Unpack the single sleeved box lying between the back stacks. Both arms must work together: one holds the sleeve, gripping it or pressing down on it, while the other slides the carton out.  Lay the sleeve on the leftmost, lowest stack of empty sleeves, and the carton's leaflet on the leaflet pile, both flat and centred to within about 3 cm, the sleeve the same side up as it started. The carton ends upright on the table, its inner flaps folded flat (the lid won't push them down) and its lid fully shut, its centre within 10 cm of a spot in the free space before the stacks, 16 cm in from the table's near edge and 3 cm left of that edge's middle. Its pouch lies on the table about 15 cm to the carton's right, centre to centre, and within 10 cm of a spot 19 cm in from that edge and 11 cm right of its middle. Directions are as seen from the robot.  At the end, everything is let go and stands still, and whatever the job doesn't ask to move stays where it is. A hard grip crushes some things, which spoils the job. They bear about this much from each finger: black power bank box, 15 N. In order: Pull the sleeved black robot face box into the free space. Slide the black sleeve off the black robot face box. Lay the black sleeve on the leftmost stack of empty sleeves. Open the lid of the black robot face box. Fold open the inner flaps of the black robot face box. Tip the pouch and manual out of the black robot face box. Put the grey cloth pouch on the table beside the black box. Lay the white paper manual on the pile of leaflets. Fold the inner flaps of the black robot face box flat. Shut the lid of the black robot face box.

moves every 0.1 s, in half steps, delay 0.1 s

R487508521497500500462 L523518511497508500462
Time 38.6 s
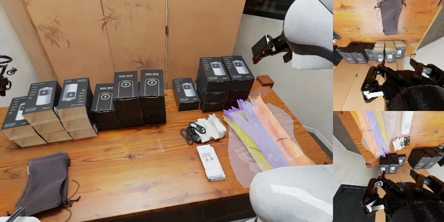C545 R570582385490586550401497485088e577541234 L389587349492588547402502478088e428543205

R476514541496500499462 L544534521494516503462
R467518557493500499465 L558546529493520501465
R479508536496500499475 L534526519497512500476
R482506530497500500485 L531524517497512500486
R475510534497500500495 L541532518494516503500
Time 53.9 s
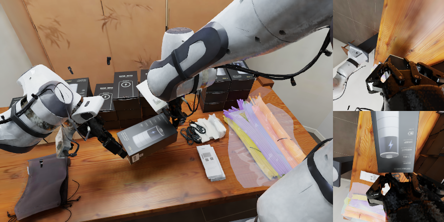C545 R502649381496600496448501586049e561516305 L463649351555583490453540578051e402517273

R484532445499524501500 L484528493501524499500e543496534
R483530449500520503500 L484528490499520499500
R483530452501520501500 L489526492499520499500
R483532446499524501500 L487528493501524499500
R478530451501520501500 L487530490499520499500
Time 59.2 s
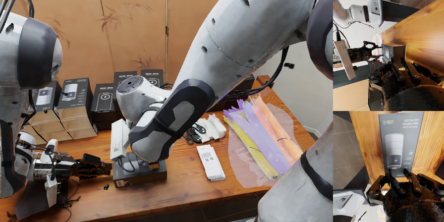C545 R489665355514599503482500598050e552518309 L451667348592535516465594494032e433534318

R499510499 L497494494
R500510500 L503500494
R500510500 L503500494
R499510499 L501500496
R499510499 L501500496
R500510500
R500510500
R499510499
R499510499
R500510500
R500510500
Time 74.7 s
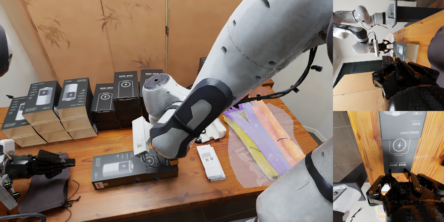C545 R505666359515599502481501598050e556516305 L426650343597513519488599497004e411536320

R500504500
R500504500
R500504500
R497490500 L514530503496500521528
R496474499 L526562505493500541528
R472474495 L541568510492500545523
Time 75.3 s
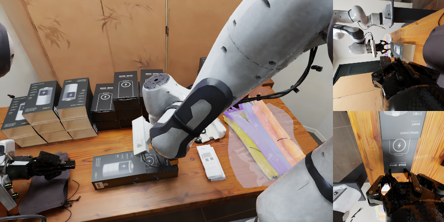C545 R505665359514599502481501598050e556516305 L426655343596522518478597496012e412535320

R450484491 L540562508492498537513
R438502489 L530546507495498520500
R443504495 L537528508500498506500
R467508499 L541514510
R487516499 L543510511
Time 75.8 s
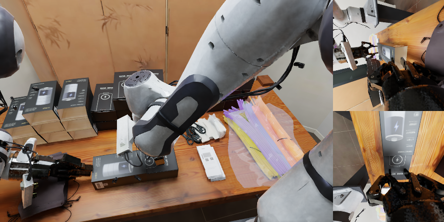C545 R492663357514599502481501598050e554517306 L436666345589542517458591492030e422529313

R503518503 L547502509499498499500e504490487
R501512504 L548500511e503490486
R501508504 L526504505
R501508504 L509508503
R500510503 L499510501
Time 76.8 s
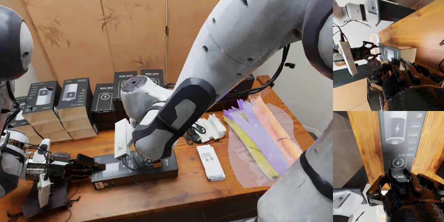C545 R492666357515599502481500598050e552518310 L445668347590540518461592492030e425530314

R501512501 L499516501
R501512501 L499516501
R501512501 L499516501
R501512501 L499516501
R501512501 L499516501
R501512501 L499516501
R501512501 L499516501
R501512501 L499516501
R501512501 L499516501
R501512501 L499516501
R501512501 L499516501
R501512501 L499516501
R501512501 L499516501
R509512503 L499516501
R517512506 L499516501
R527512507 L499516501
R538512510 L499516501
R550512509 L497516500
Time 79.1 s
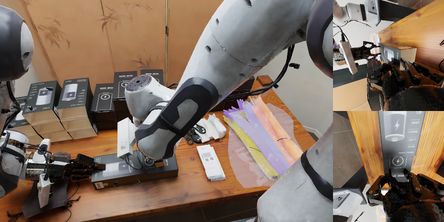C545 R493666357513599502481500598050e553518309 L445668347590540518461592492030e425530314

L499516501
L499516501
L499516501
R501484501499500504500 L487506499
R504468501497500509500 L473496496499500507500
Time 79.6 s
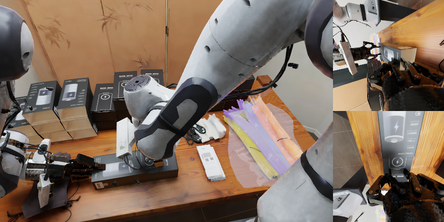C545 R493666357513599502481500598050e553518308 L445668347590540518461592492030e424530314

R516470501495498526500 L446494489497500509500
R525488500493498538500 L429494486499500507500
R530502501492500545500 L449470489497500514482
R523498500492500543500 L467450493495500526482
R514494500492498543500 L521434504492498537474
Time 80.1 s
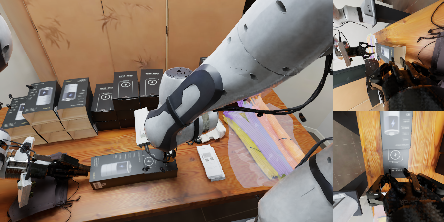C545 R497662359486599497481500598050e559515300 L432665345585550516451587491022e419526306

R518498501492498543500 L554440505492498540484
R514512503496500527500 L586474515492498540488e435490346
R504520501499500513500 L606492526493498538495e494496441
R497520497 L612512520493500533500
R496510499 L603516523493500530500
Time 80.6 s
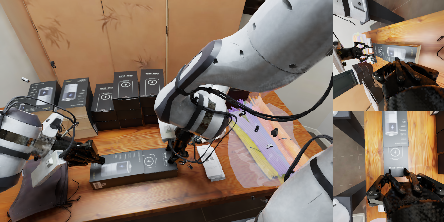C545 R501664359465593493481500598050e561515302 L450656348566574513427567487001e406516267

R499504501 L599506530495496528500
R499506501 L602506525495496528500
R499508501 L599510525496498527500
R497508500 L599512527496498527500
R499506499 L564526518497498517500
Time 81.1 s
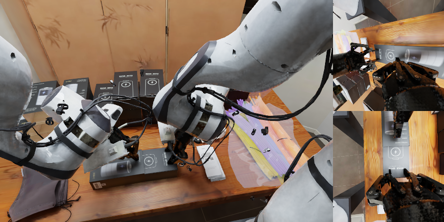C545 R500666359464593493481500598050e559516304 L477659354545589509413546484001e422515278

R499506499 L531540511499498507500
R499506499 L500532503
R499506499 L504512504
R500500500 L500500500
L500500500
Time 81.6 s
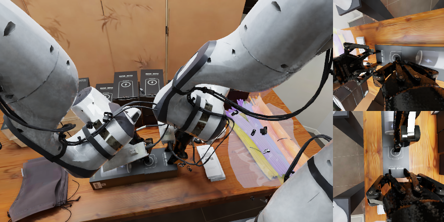C545 R500666359464593493481500598050e559516304 L483665356540591508410541483001e434518284

hold
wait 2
R500502500 L494500497
R500504500 L491502497
R500506500 L487502496
R500508500 L483502497
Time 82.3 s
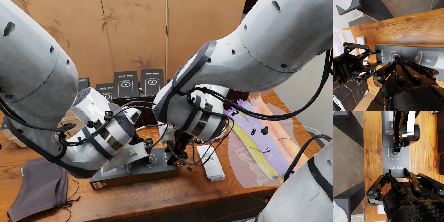C545 R500666359464593493481500598050e559516304 L483665356540591508410541483001e433518284

R500508500 L479502496
R501508499 L477502495
R501508499 L473504493
R504508499 L469504492
R504508499 L466506492
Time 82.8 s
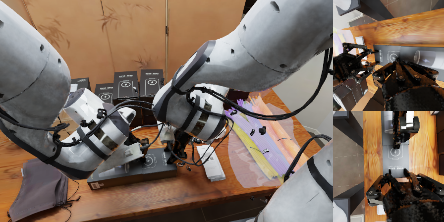C545 R500666359464593493481500598050e559516304 L479664355541591508411542483000e431517283

R504508499 L465506490
R506508497 L465508490
R506508497 L462510490
R506508497 L462510490
R506508497 L460510489
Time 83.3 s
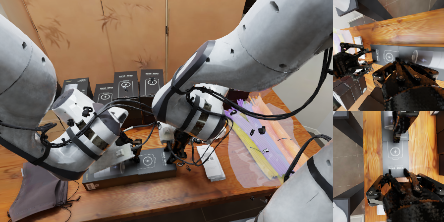C545 R500666359464593493481500598050e559516304 L474664354542591509411542483000e428516282

R506508497 L460510489
R506508497 L462512488
R506508497 L465512488
R506508497 L467512488
R506506497 L469512489
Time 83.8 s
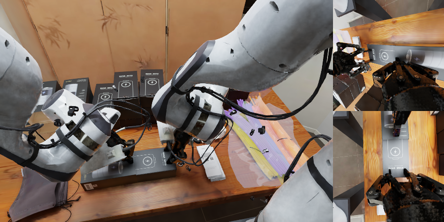C545 R500666359464593493481500598050e559516304 L468663353542591509411543483000e424516280

R506508497 L470512490
R506508497 L470512490
R506508497 L469510489
R506508497 L473510490
R506508497 L479512490
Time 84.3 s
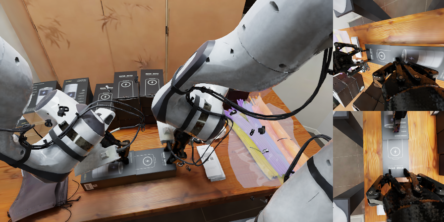C545 R500666359464593493481500598050e559516304 L465663353542591509411542483000e422516279

R506508497 L486512492
R506508497 L489510492
R506508497 L490510493
R506508497 L490510493
R506508497 L490510493
R506508497 L490510493
R506508497 L490510493
R506508497 L490510493
R506508497 L490510493
R506508497 L490510493
R506508497 L490510493
R506508497 L490510493
R506508497 L490490493499506504500
R506508497 L491470494500510506500
R506508497 L503468497506532508540
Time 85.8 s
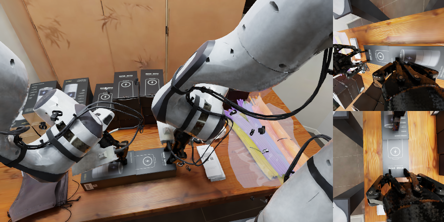C545 R500666359464593493481500598050e559516304 L463663352540591507410540486001e421515278

R506508497 L518478501513552510540
R506508497 L521500504513560515537
R506508497 L520502508514562514527
R506508497 L520500508514564514518
R506508497 L520500508514564514508
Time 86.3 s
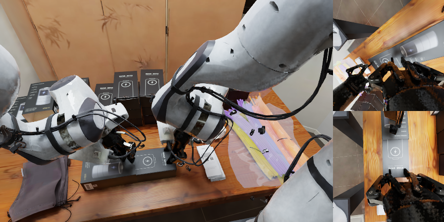C545 R500666359464593493481500598050e559516304 L468659352531595500412529537036e420515276

R506508497 L524502507516562515500
R506508497 L521502507514562514500
R506508497 L520502508514564514500
R506508497 L520500508514564514500
R506508497 L521502507516562513500
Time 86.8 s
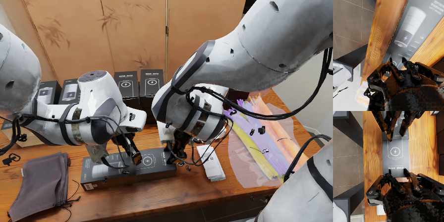C545 R500666359464593493481500598050e559516304 L473660353517598499448510585041e424516279

R506508497 L521506507516560513500
R506508497 L511516508511536508500
R506508497 L504526507504514504500
R506508497 L501518504
R506508497 L504504501
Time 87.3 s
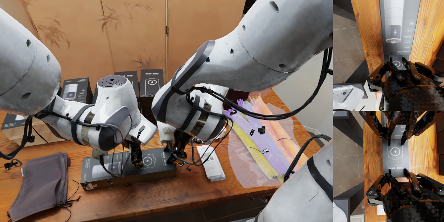C545 R500666359464593493481500598050e559516304 L476664353510600502481499598041e429516282

R506508497 L506494503
R506508497
R506508497
R506508497
R506508497
R506508497
R506508497
R506508497
R506508497
R506508497
R506508497
R506508497 L497506500
R506510497 L497512500
R506510497 L497514500
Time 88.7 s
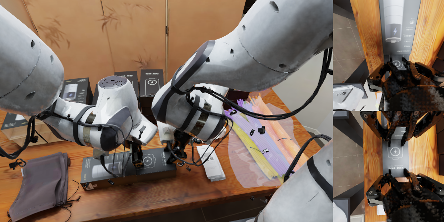C545 R500666359464593493481500598050e559516304 L476664354510599502481500598041e430517282

R506510497 L499512501
R506510497 L499508501
R506510497 L499508501
R506510497 L493508501
R506510497 L489508500
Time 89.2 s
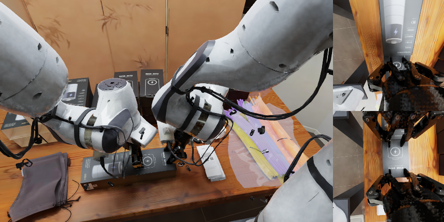C545 R500666359464593493481500598050e559516304 L476666353510599502481500598041e431517283

R506510497 L484506499
R506510497 L477506497
R506510497 L473508496
R506510497 L473508496
R506510497 L472508495
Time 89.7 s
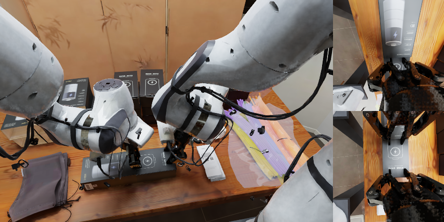C545 R500666359464593493481500598050e559516304 L474665353511599503481499598041e430517283

R506510497 L465508493
R508510497 L462508493
R508510497 L467508493
R508510497 L467508493
R508510497 L465508493
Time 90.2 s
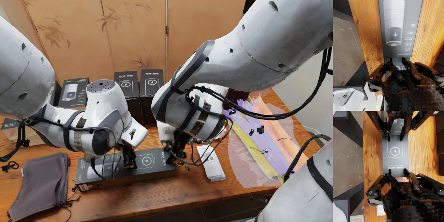C545 R499666360463593493481500598050e559516304 L470665353511599503481499598041e428516282

R510510496 L472508495
R510510496 L474508495
R510510496 L476508496
R510510496 L474508495
R510510496 L470508493
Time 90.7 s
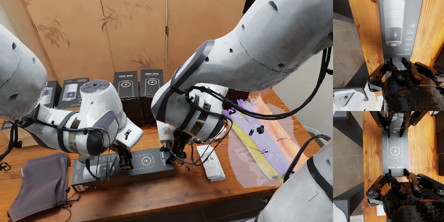C545 R499666360463593493481500598050e559516304 L467665352511599503481499598041e426516281

R510510496 L472508495
R510510496 L472508495
R510510496 L477508495
R510510496 L484508496
R510510496 L486508497
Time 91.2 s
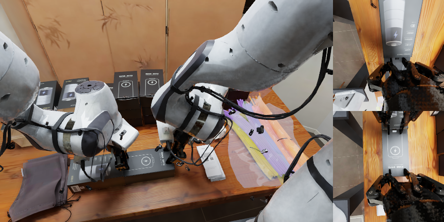C545 R499666360463593493481500598050e559516304 L464665351511599503481499598041e424516280

R510510496 L486508497
R510510496 L486508497
R510510496 L486508497
R510510496 L487508496
R510510496 L487508496
R510510496 L487508496
R510510496 L487508496
R510510496 L487508496
R510510496 L487508496
R510510496 L487508496
R510510496 L493496499
R510510496 L500484500
R510510496 L491460497497496500500
R510510496 L483442497497494497500
R510510496 L456458490489478486500
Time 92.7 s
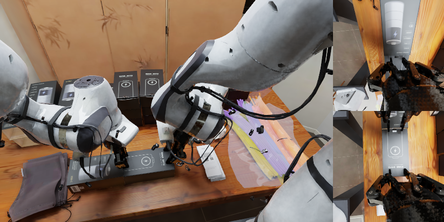C545 R499666360463593493481500598050e559516304 L463660351511599502479500598041e420515276

R510510496 L439482485481460476500
R510510496 L433504485477456472500
R510510496 L442502488479458473500
R510510496 L445500488479458473500
R510510496 L441502489480456472500
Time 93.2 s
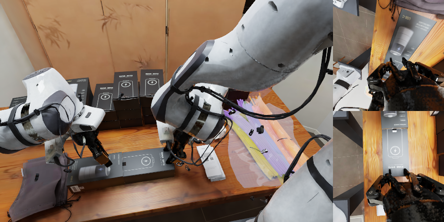C545 R499666360463593493481500598050e559516304 L449656348533594493448525581041e409515269

R510510496 L439502488479456470500
R510510496 L441502489480456472500
R510510496 L441502492479458473500
R510510496 L439504491479456473500
R510510496 L436504491479456473500
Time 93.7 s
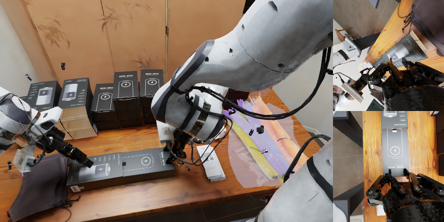C545 R499666360463593493481500598050e559516304 L433656345559580495430555546041e404516269

R510510496 L438504489479456473500
R510510496 L438504489479458473500
R510510496 L436506491479458473500
R510510496 L441512492479458473500
R510510496 L443518492481460473500
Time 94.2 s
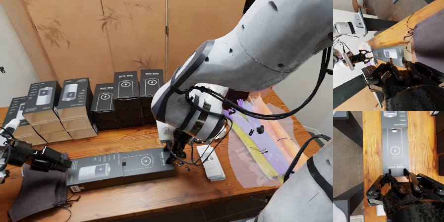C545 R499666360463593493481500598050e559516304 L418656342578563509437578503041e407518282

R510510496 L469540497491478483500
R510510496 L492556500498494490500e524558627
R510510496 L504540504e505534564
R510510496 L496512501
R510510496 L492492500
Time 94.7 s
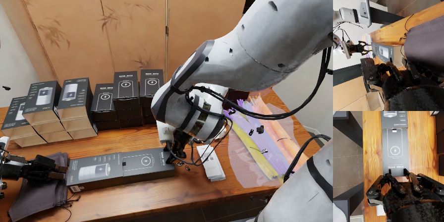C545 R499666360463593493481500598050e559516304 L413665342583553517448585489041e416527310

R510510496 L497498494
R510510496 L499504496
R510510496 L499504496
R510510496 L497504497
R510510496 L497504497
R510510496 L497504497
R510510496 L497504497
R510510496 L497504497
R510510496 L499504496
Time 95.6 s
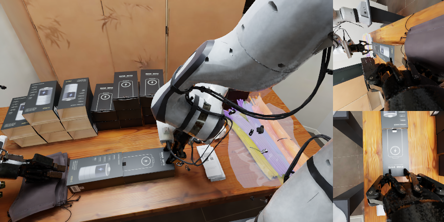C545 R499666360463593493481500598050e559516304 L413664342583553517448585489041e415526308

R510510496
R510510496
R510510496
R510510496
R510510496 L513486501497500520500
R510510496 L527470501492500540500
R510510496 L542472505493498533514e420434279
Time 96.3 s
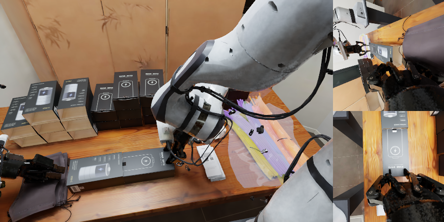C545 R499666360463593493481500598050e559516304 L413664342578561515440579488041e415524303

R510510496 L531494500497496520514e437478373
R510510496 L523518500499498510511
R510510496 L524528504496502504500
R510510496 L524524510
R510510496 L524518510
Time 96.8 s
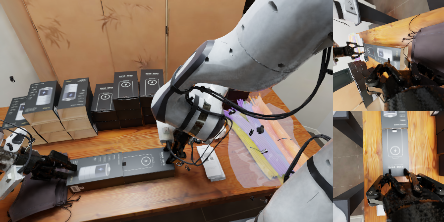C545 R499666360463593493481500598050e559516304 L421665342569572513430570485055e409517281

R510510496 L524514507
R510510496 L527512507
R510510496 L530506510
R510510496 L527506507
R510510496 L514504503
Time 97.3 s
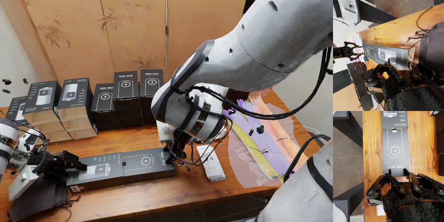C545 R499666360463593493481500598050e559516304 L428668344569571514430570486055e414518288

R510510496 L504502501
R510510496 L501488504503498491500
R510510496 L506476503504498482500
R510510496 L504470501505500477500
R510510496 L501472501504500479500
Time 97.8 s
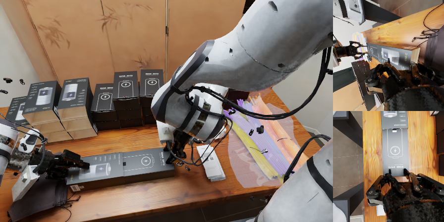C545 R499666360463593493481500598050e559516304 L430665345574565515436576486055e415518289

R510510496 L506476503504500476486
R510510496 L506478503507500473486
R510510496 L504482504507500473489
R510510496 L506480506507500473500
R510510496 L506482506507500473484
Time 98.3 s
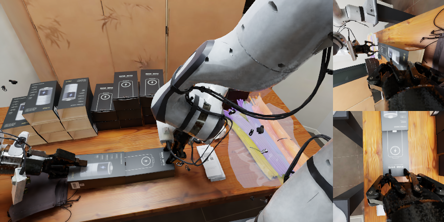C545 R499666360463593493481500598050e559516304 L432659345587546518455589491040e418523301

R510510496 L503488503505500474484
R510510496 L504490504504500476487
R510510496 L506488506505500477500
R510510496 L501492504506498483486
R510510496 L499498501503500489486
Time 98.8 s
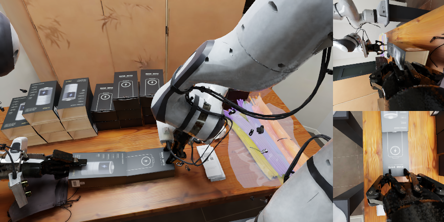C545 R499666360463593493481500598050e559516304 L433656345595526519475597495023e418532316

R510510496 L500498503501500493483
R510510496 L500498503501500493494
R510510496 L499498501501500496495
R510510496
R510510496 L490490502501500496500
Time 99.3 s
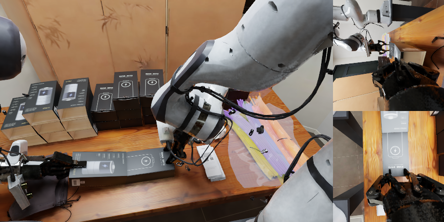C545 R499666360463593493481500598050e559516304 L433656345596520519480598496005e416535321

R510510496 L484482499503500491500
R510510496 L473476496501500490496
R510510496 L472478495503500491514
R510510496 L473476496501500493500
R510510496 L473476493
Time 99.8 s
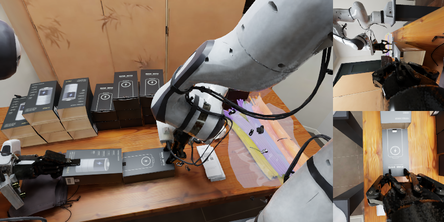C545 R499666360463593493481500598050e559516304 L429652344597514520486599497008e413536321

R510510496 L482484496500500497491
R510510496 L494490500501500499485
R510510496 L501496501500500500489
R510510496
R510510496
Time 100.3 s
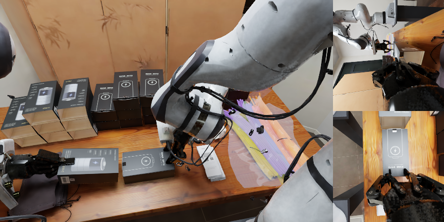C545 R499666360463593493481500598050e559516304 L426649344597513520488599497004e411536321

R510510496
R510510496
R510510496
R510510496
R510510496
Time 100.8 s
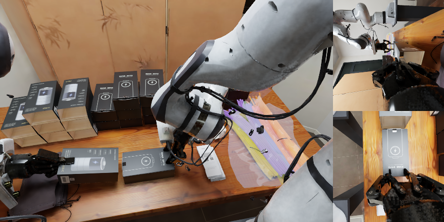C545 R499666360463593493481500598050e559516304 L426649344597513520488599497004e411536320

R510510496
R510510496
R510510496
R507484493501494499500 L493478499503500489496
R504460490501488499500 L486454497504500479514
R491456483503478497480 L473440502505492477500
R480470478503468497480 L470442507506486483500
R480496478503466494484 L476436513504480487491
R480498483504468496494 L475434520504476490486
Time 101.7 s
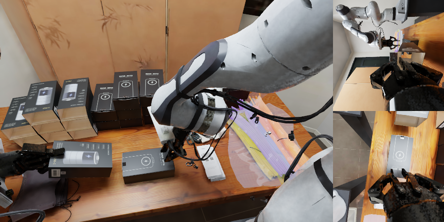C545 R497659356467594489462498592033e564515297 L421636345596497527502600501017e406535318

R487496490503480497500 L482456516503482494489
R486498486503478497500 L483456514503482494500e488466444
R481498485504470499500 L480450520503478494500e491460427
R482498487501480499500 L482454516501480496500
R484498487503478497500 L476458513501478496496
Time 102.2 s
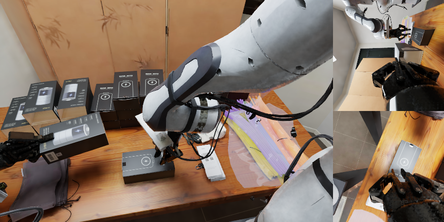C545 R492659352473595485441496580030e562515298 L416622349589491544508600505004e404525302

R483496483504468496500 L473456521503474494514
R476494479504464496500 L463452529503468494500
R476496479504464499500 L459458527501470496500
R479498482506464497500 L454474530500470497491
R477498480504464496500 L454482533501470499486
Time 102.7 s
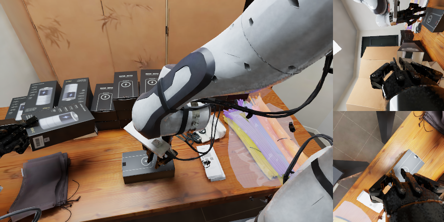C545 R487658347481596482419495559030e560515299 L406611355575486565510599509017e402518280

R476496479504466496500 L451490530501468499489
R477496480504466496500 L447494529501468499500
R479498479504464496500 L444500532500470500500
R477498480504464496500 L445500536500470500500
R476496482506464497500 L444502534499470501496
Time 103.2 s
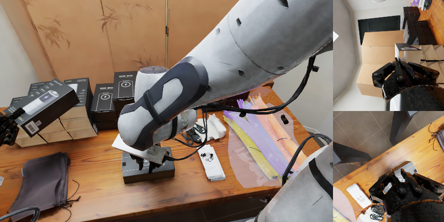C545 R481658341491598482404496528030e557516300 L393609363554485583509599513004e402517269

R479496482506464497500 L445502533499468501514
R479496479504464496500 L445500533501468501500
R477496480504466496500 L447500534501468501500
R476496482504466496500 L447504534500470500491
R477496480504464496500 L444504534499470501486
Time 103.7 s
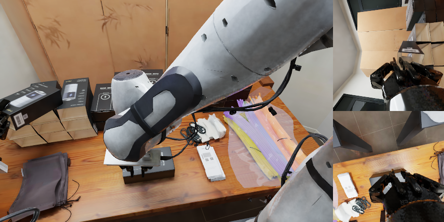C545 R475657336500599485400499495030e554516301 L378610371528485595505599514017e402516266

R487498490503480497500 L445502533500470503489
R496498499 L444504534499468501500
L442508536500468500500
L440514536500468500500e509502562
L442520536500472503496
